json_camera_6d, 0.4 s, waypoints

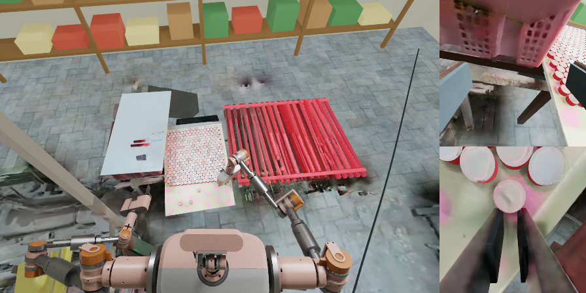R 38 211 1465, -8 46 88, 78 -52 35, 10. L -434 240 1356, 0 -57 82, 95 -25 -17, 78. Camera 1359, 0 -56 -83
{"right": {"position": [0.038, 0.211, 1.465], "rotation": [-0.622, -0.716, 0.317, 0.778, -0.523, 0.348], "gripper": 0.010}, "left": {"position": [-0.434, 0.240, 1.356], "rotation": [-0.298, -0.786, -0.542, 0.955, -0.246, -0.169], "gripper": 0.078}}

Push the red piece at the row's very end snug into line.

{"right": {"position": [0.034, 0.207, 1.467], "rotation": [-0.627, -0.712, 0.314, 0.774, -0.526, 0.352], "gripper": 0.009}, "left": {"position": [-0.434, 0.237, 1.355], "rotation": [-0.298, -0.786, -0.542, 0.955, -0.245, -0.169], "gripper": 0.078}}
